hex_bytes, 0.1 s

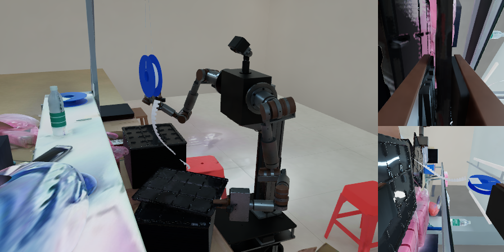R -196 626 2172, 32 0 -95, 2 -100 1, 71. L 120 830 1269, -100 0 8, 0 -100 1, 10. Camera 1774, 0 34 94, 100 0 0

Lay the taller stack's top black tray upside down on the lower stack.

8008008008008008000008437AA7B580C8637FBFFF
